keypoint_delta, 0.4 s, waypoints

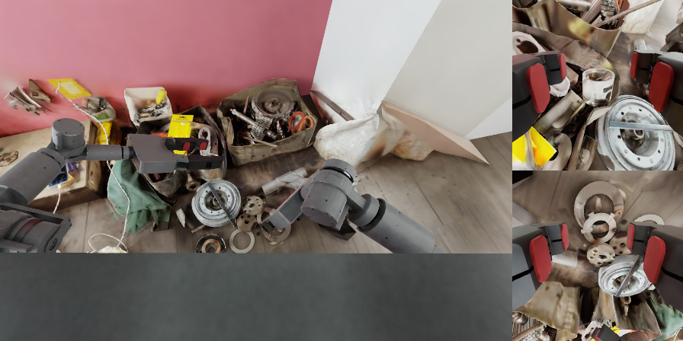R 76 830 307, -18 97 17, -71 0 -71, 105. L -179 792 549, 76 54 37, 53 -19 -82, 106. Base. Camera 962, 0 86 51, 100 0 0

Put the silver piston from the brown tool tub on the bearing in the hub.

R500500501497500495503500502 L501508499498501504503499496 B500500500
